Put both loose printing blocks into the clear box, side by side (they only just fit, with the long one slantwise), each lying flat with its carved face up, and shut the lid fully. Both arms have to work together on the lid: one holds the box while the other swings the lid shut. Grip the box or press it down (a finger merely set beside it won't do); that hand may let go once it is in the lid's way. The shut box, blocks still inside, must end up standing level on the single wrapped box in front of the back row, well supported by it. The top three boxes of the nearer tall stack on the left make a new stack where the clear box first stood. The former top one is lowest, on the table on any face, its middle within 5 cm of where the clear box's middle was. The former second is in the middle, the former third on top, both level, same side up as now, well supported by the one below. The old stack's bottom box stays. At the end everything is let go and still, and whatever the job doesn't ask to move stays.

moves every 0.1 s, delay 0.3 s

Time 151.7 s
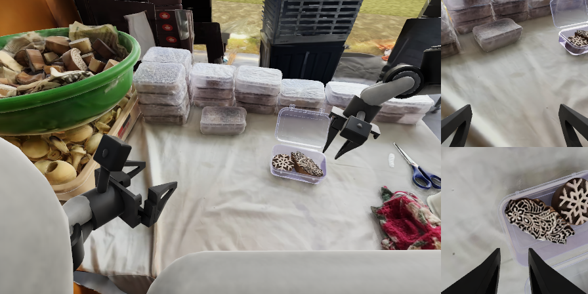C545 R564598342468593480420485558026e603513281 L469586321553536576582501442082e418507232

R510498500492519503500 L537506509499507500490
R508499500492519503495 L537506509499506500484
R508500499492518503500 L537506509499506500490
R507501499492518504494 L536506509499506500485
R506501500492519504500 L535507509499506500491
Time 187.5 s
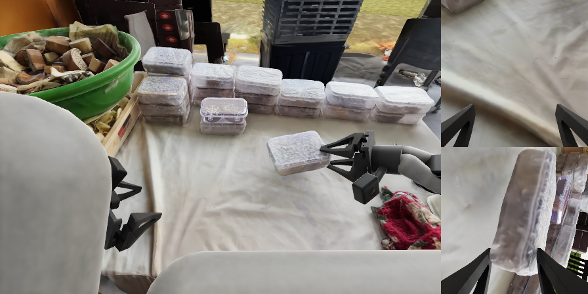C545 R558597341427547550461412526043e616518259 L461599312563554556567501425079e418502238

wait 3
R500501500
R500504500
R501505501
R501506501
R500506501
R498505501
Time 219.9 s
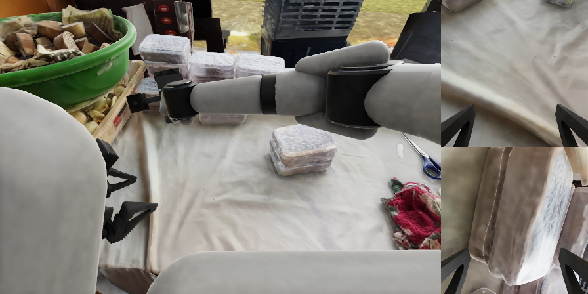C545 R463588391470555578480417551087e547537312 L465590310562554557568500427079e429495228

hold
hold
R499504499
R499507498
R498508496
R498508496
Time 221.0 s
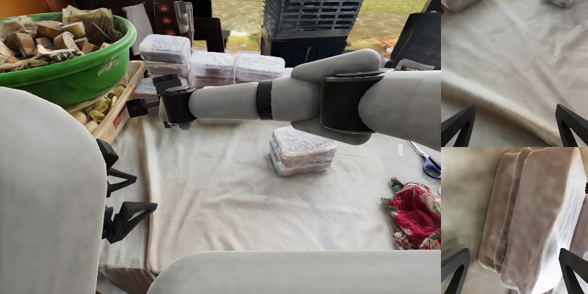C545 R462593390469557576480418553087e546539312 L465590310562554557568500427079e429495228

R506510495
R508508493
R510508491
R513508492
R515507493
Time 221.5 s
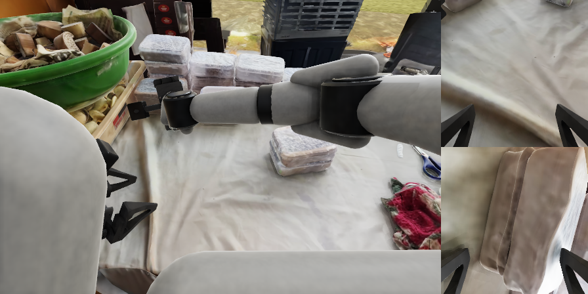C545 R462593390468554578480416550087e546541312 L465590310562554557568500427079e429495228

R515507495
R513507498499502498500
R511507498
R511507497
R512507497
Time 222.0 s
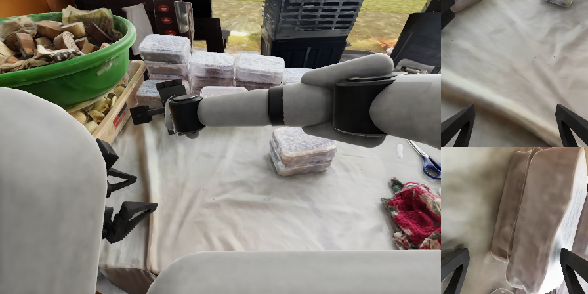C545 R464593386467554577480416550088e551541313 L465590310562554557568500427079e429495228

R512507497
R512507497
R512507498
R510507499
R508507500
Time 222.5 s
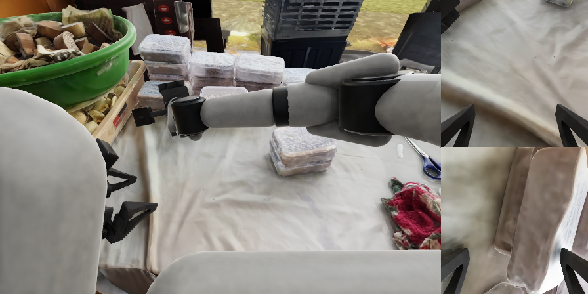C545 R466593384467554578480416550088e553540313 L465590310562554557568500427079e429495228

R507507500
R507507499
R507507500
R506506500
R506506500
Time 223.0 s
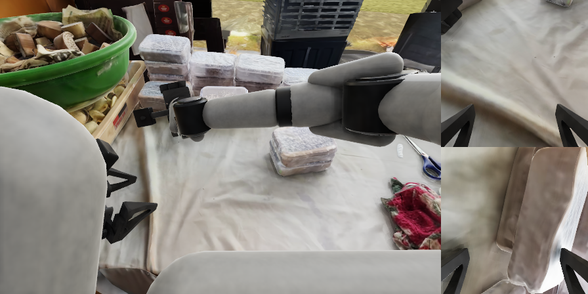C545 R467594384467554578480416550088e554540313 L465590310562554557568500427079e429495228

R506506500
R506496499
R506487497
R504486498505501501493
R497486499512501504493
R492490502514500505490
R491497503511500505494
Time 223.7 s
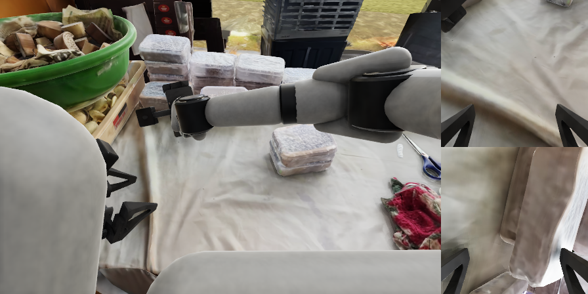C545 R469593383469556577480417552088e555539313 L465590310562554557568500427079e429495228

R490495505507499503493
R492496506503499502500
R493495506e498508500
R492493505e498508500
R493497503
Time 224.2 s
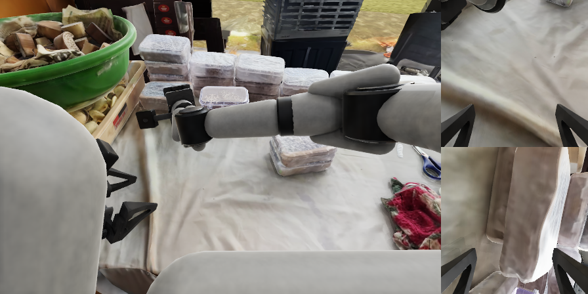C545 R469591384469542585485409539073e555544312 L465590310562554557568500427079e429495228

R493497504
R493496505
R494495503501499501460
R493495500501499501460
R494495500501499501460
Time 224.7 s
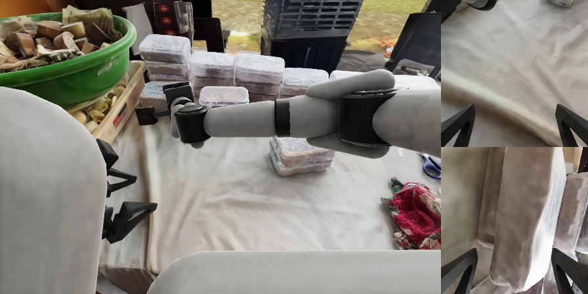C545 R468590387469541586486409538072e554546312 L465590310562554557568500427079e429495228

R495497499500499501460
R495497499500499501460
R495498499500499501460
R496498499
R496499499
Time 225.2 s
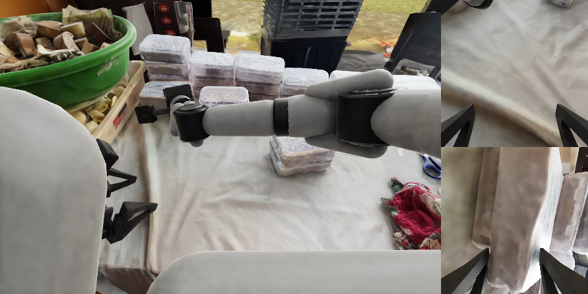C545 R468589388468540586486408537048e553546312 L465590310562554557568500427079e429495228

hold
hold
hold
hold
hold
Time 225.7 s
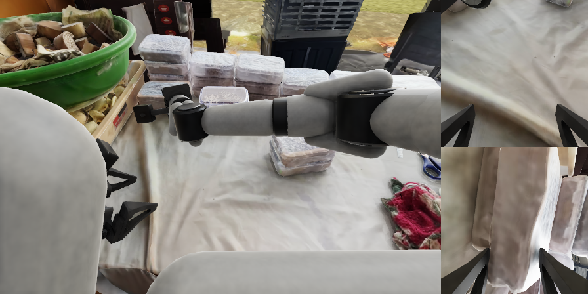C545 R467589388468540586486408537047e553546312 L465590310562554557568500427079e429495228

R500492498
R501483495
R502486482
R504490472502501499460
R506496466502501499460
R505496480502501500460
R505495482502501500460
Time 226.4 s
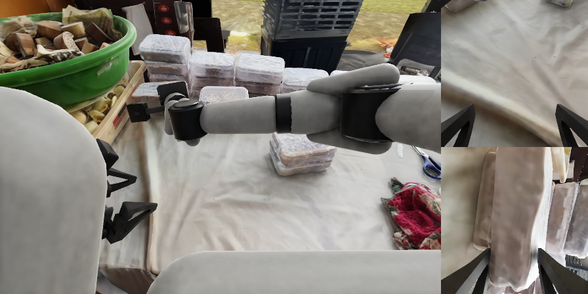C545 R465585381466541584486409539044e555544313 L465590310562554557568500427079e429495228

R507496475
R504497464e507513498
R502496478e505513498
R508498479
R518497476
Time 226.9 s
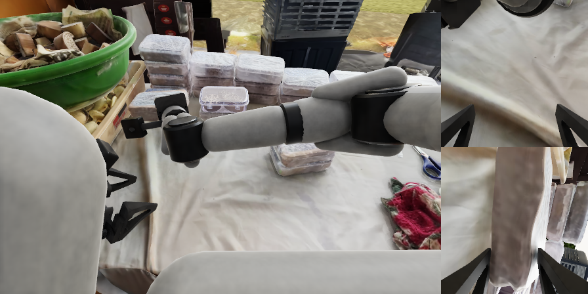C545 R467584369467541585485409538044e558545312 L465590310562554557568500427079e429495228

R516494467
R523491476502499500490
R531490483502498500490
R541492490
R528493496
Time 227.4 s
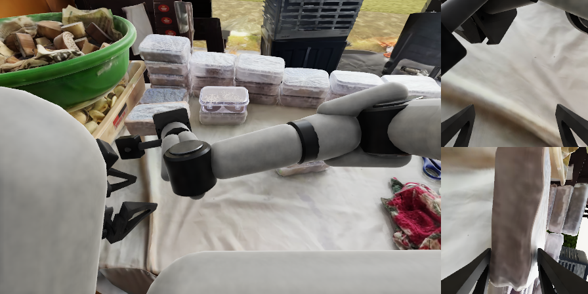C545 R470583354466541585485409539044e561549311 L465590310562554557568500427079e429495228

R526492495502500500490
R530489492
R538488490503499500490
R526492496503500499490
R526490497503500500490
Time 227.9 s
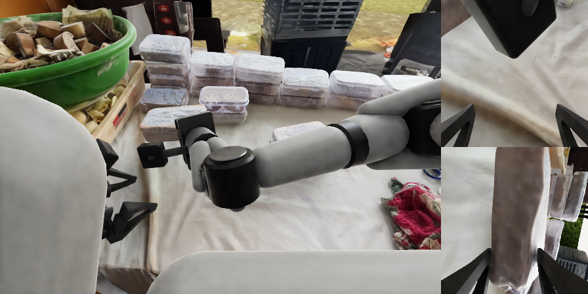C545 R483581346464542583485409539044e574547309 L465590310562554557568500427079e429495228

R529488493503498500490e534489481
R538487490503498500490e542483473
R528495496
R528492498
R530489495502499500490
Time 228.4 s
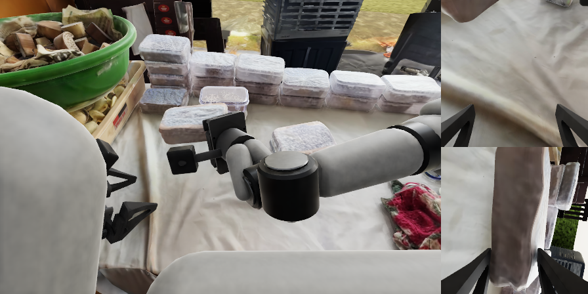C545 R498576340460541582483409537044e591539302 L465590310562554557568500427079e429495228

R540488494502499499490
R529488502503500499490
R528484504504500499490
R531487500502498500490
R543486502502499499490
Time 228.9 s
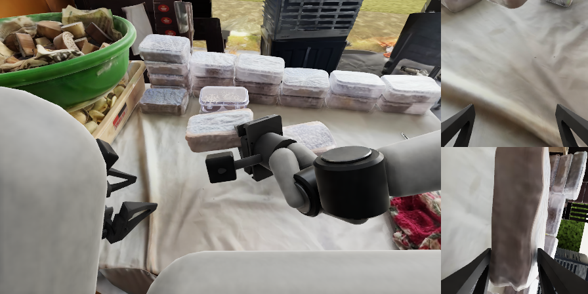C545 R512576336458543580481410539044e605524288 L465590310562554557568500427079e429495229

R530488505503500499490
R530489506502500498490
R533490504501498498490
R544488506501499498490
R532491507
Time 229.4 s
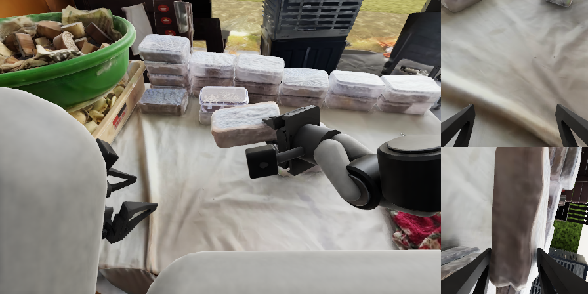C545 R524572336455543578480410538044e612510269 L465590310562554557568500427079e429495229

R529491505502500499490
R529492502501498499490
R535491504
R533492505501501499490
R517493503
